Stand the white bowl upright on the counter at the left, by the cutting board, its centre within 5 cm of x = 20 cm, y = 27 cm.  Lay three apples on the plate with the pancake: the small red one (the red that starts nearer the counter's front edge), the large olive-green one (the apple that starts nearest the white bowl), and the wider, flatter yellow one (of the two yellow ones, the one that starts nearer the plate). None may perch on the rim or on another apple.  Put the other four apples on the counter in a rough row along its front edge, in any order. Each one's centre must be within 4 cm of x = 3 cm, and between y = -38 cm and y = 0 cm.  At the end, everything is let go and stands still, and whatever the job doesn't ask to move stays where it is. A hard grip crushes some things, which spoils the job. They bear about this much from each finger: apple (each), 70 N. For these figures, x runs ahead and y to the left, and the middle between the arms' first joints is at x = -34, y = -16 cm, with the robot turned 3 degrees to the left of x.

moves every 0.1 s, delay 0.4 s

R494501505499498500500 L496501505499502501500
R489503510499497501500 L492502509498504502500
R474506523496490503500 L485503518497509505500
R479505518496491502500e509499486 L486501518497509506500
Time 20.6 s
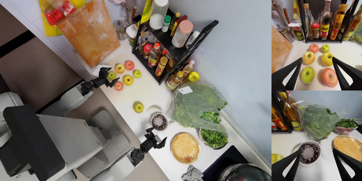C577 R537742236573537558561503421089e407728145 L461738334573536558562502422089e339728232

R474505521495488502500e515499481 L481501525496514509500
R465508528490480504500 L479502528494519510500
R451509542487471506500 L474504534492523512500e458480589
R451507545488469506500 L473502536495518511500e463479578
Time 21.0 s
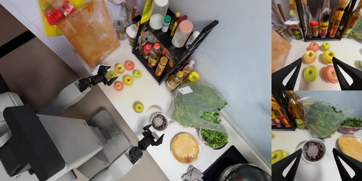C577 R530743242567541562567502426089e408728143 L458740337576542550555502416089e335727239

R458507543488472504500 L478501529495515509500e470479565
R468510537491480502500 L485500520497510506500e479484544
R477511533495487501500 L490499513499505503500e488490525
R489515520497494501500 L497499503
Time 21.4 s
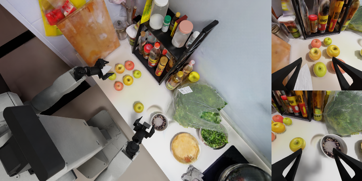C577 R515747253547553571583501444089e416728135 L453741344578551536541502409089e328726255

R496515511 L501501495
R502508504 L500501496
R502504502 L499500498
L499500497
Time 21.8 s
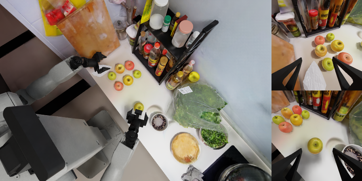C577 R501749269522563575596499472089e435731136 L447741353577558525529502404089e320720273

L499500498
hold
hold
hold
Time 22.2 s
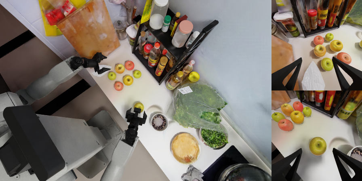C577 R499754272519565574597500474089e437732137 L448741352578558524529501404089e320720273

hold
hold
R501506502
R502513505
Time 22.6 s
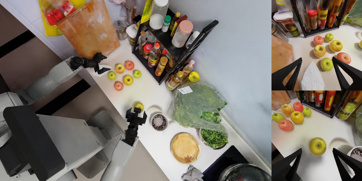C577 R499753272519564574597500474089e437732137 L448741352578558524529501404089e320721272

R504525510
R505534515
R504533516
R503527514
R502517509
R501511506
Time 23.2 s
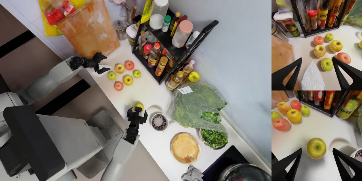C577 R501760275520564574597500474089e437733140 L448741352578558524529501404089e320721272

R500505503500500500460
R500501502500500499460
R500499501500500499460
R499499501500500500460
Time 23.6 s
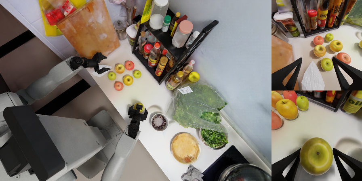C577 R502771279520565574596500474089e438734144 L448741352578558524529501404089e320721272

R499496501500500500460
R499493501500500500460
R500487500
R500481500
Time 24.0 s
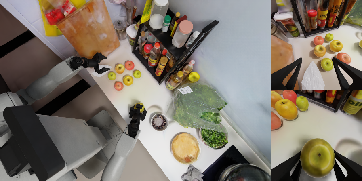C577 R502771280521564574596500474070e438734145 L448741352578558524529501404089e320721272

R500477501
R500478501
R500487501
R500494501
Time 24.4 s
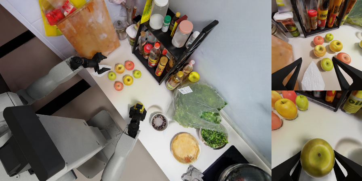C577 R502770279520566573596500473070e438734145 L448741352578558524529501404089e320721272

hold
hold
hold
hold
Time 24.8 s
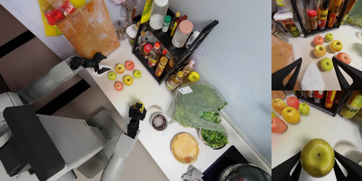C577 R502763280520565573596500473070e438735145 L448741352578558524529501404089e320721272

R505494497
R509489494
R523479484501503500490
R535472477501505499490
R545470469500506499490
R548473465500507500490
R553478462500508500490
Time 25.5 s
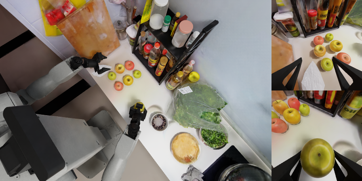C577 R502761279519565573597501474070e439734144 L448741352578558524529501404089e320721272

R555482461500509499490
R552490461500509500490
R554494461500510500490
R555499460499511500490
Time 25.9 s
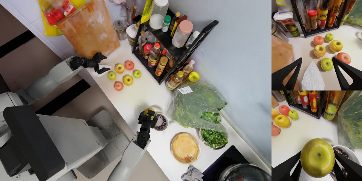C577 R519750267525565572594501466070e444733141 L448741352578558524529501404089e320721272

R555501460499511500490
R556502460500511500490
R556502460500510500490
R556507461500510500490e523495494
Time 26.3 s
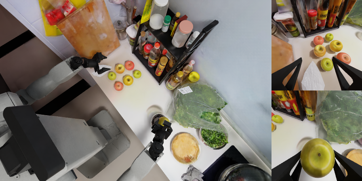C577 R541744251536564568589500454070e449732137 L448741352578558524529501404089e320721272

R557511462500509500490e525494493
R555519462500508500490
R553526463500508499490
R541534471500506500490
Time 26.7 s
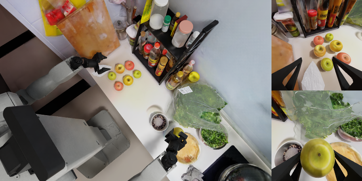C577 R566745233546565561579500439070e455731137 L448741352578558524529501404089e320721272

R531537477500504501490
R519534486e510497499
R510530493e507498498
R504520498
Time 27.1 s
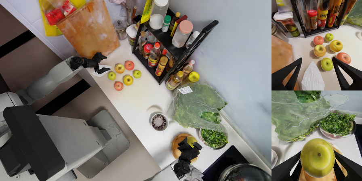C577 R585751220553564556573500431070e463730136 L448741352578558524529501404089e320721272

R502514498
R501506500
R501502500
R502499500
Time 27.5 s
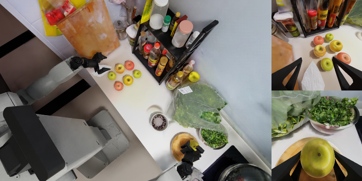C577 R593766213554565554570500429070e466729136 L448741352578558524529501404089e320721272

hold
hold
hold
hold
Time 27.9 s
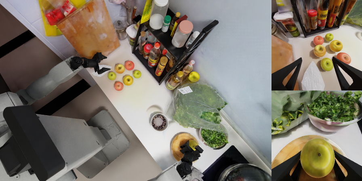C577 R594769212554565554570500429070e467729136 L448741352578558524529501404089e320721272

hold
R500500500500500500520
R500500500500500500520
R497494498500500500517
R495488495
R487471491
R479462485
R467463496499498501500
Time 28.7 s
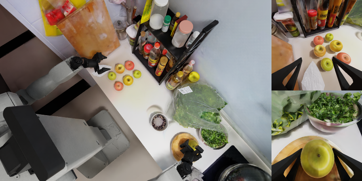C577 R594768213554564554570500429087e466729135 L448741352578558524529501404089e320721272

R458473509498496502500e482495481
R447488529499495503500e480499490
R440499541499494504500
R439503545499494504500
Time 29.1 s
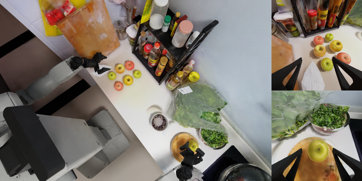C577 R589755210555564554570500429088e463728132 L448741352578558524529501404089e320721272

R441502545499494504500
R443501543499493504500
R444500543499493504500e488503506
R444501543499493504500e491503506
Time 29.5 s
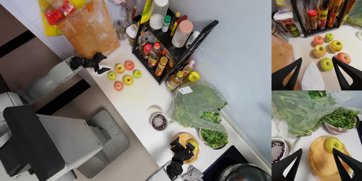C577 R570749221550566556574501433088e456728129 L448741352578558524529501404089e320721272

R443500544499492504500
R445500543499492504500
R446498542498491504500
R453496539498492502500e543492496
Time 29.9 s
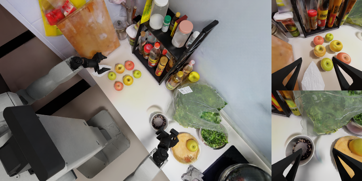C577 R548750240541569559580503441088e451730132 L448741352578558524529501404089e320721272

R453495541498491502500
R450495543499492503500
R449495545499492503500
R448496546500492503500e524505533
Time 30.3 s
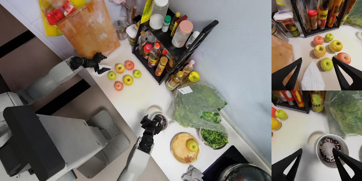C577 R525751257530572562585509448088e456729130 L448741352578558524529501404089e320721272

R449496547500493503500
R452495547500494502500
R446496548499494503500e505510548
R443499547499494503500e502509548
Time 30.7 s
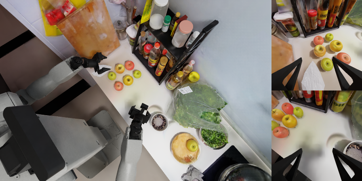C577 R501750276519575564591512459088e469729138 L448741352578558524529501404089e320721272

R451497548500495502500
R462501542501497501500
R465506535501497501500
R477511522e509499521
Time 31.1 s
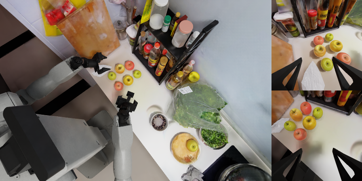C577 R479750294510576564594515468088e471733154 L448741352578558524529501404089e320721272

R492513513e519495512
R506507505
R511502501
R502501499
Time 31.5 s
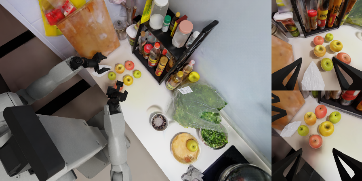C577 R464751309506576565595517472088e469735169 L448741352578558524529501404089e320721272

R499502499
R498502498
R498502498
R498502499
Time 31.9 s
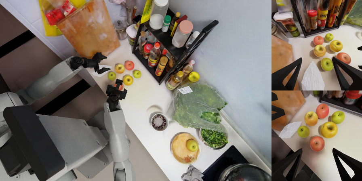C577 R464753312506576565595516472088e473734171 L448741352578558524529501404089e320721272

hold
hold
hold
R500507503
R501514505
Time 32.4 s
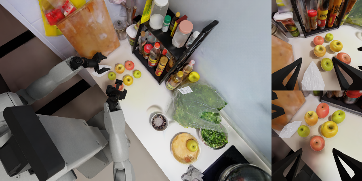C577 R464753312506576565595516472088e473734171 L448741352578558524529501404089e320721272

R500528512
R502537518499501500500e515495516
R504536519e517494518
R504527519
R506515515
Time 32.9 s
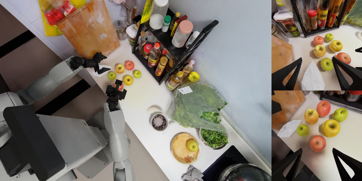C577 R463756312506576565595517472088e473734171 L448741352578558524529501404089e320721272

R502509510
R499503505501499501460
R498500503501499501460e511496504
R501498502500500500460e513495504
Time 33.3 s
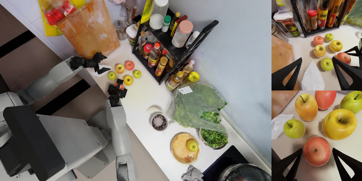C577 R464772318506577563594516471088e477732177 L448741352578558524529501404089e320721272

R503497502500500499460
R503495502501500499460
R502493502501500500460
R502486501
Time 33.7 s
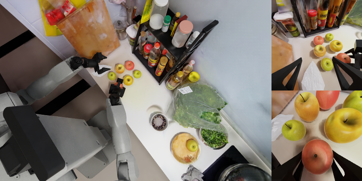C577 R462773320505577564594517472063e478732179 L448741352578558524529501404089e320721272

R501478501
R500476502e510496504
R500479502e511495504
R502485503
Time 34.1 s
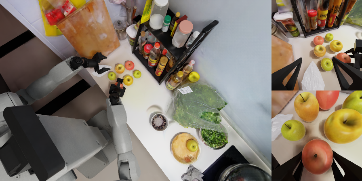C577 R463773320506577564595516472063e480731179 L448741352578558524529501404089e320721272

R502493501
R501498501
R501498501
hold
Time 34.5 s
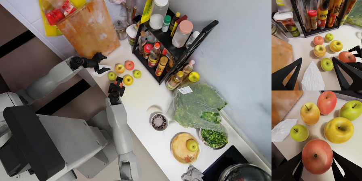C577 R463766320505577564594517472063e482730180 L448741352578558524529501404089e320721272

hold
hold
hold
hold
hold
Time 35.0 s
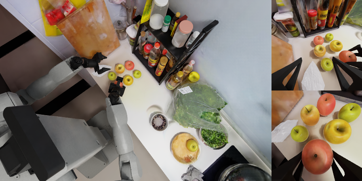C577 R463765320505577564594517472063e483730180 L448741352578558524529501404089e320721272

hold
R504496495500501500490
R509492491
R523484479500504500490
R536479468499508499490
R548478458500511499490
R548482452500512500490e511493453
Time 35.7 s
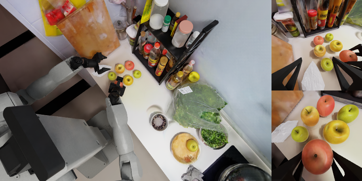C577 R464764320505577564594517472063e483730180 L448741352578558524529501404089e320721272

R549490447499514500490
R552493447499516500490
R552498447499518500490
R550501447499518501490
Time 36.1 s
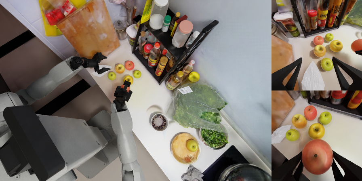C577 R477755310512576564591516463063e486729170 L448741352578558524529501404089e320721272

R549504447499519501490e483496458
R550505447499520500490e477498462
R551506445499521500490
R545507446499520502490
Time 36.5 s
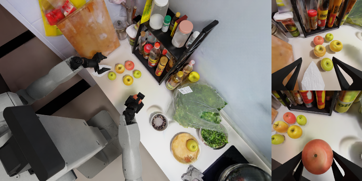C577 R500750288528576558579517441063e488725150 L448741352578558524529501404089e320721272

R548508444499521501490e434518490
R551507441500523502490e432519499
R556508436500524502490e441515503
R557508436500524502490e452512509
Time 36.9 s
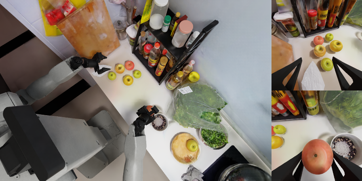C577 R522749269543576549561516422063e480725137 L448741352578558524529501404089e320721272

R547512446500519502490
R542513455500515502490
R545518454500514502490e496501503
R552521449499514500490e498502505
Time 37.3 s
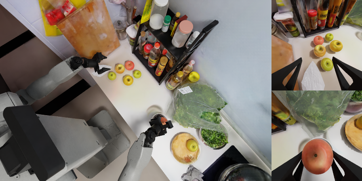C577 R540748251554575538541516410063e462730136 L448741352578558524529501404089e320721272

R542529459499511500490
R530536471500507501490
R518535482500503501490
R513532486e497501503
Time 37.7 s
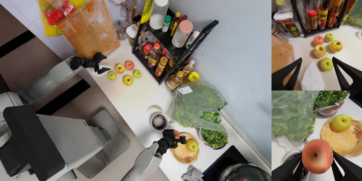C577 R563752227561576522515517403063e456732138 L448741352578558524529501404089e320721272

R507521492e494503507
R501517497
R499509501
R500504499
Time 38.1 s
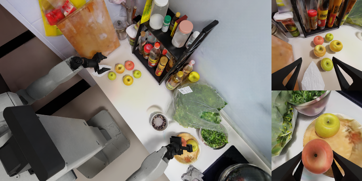C577 R573765217561577517506517402063e457731138 L448741352578558524529501404089e320721272

hold
hold
hold
R499501500500500500519
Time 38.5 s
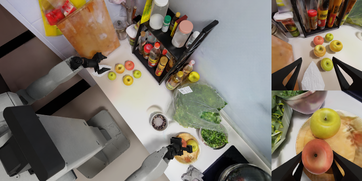C577 R575771215561577516506516401063e456732139 L448741352578558524529501404089e320721272

R499500500500500500519
R497494498500500500517
R493488498e490503504
R485472494500500500510e482503502
R476461493500499501510
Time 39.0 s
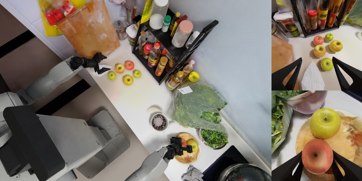C577 R575771215562577516506516401071e456732139 L448741352578558524529501404089e320721272

R466460506501495500506
R463464515500492499500
R457480532499489499500
R453492547499487499500
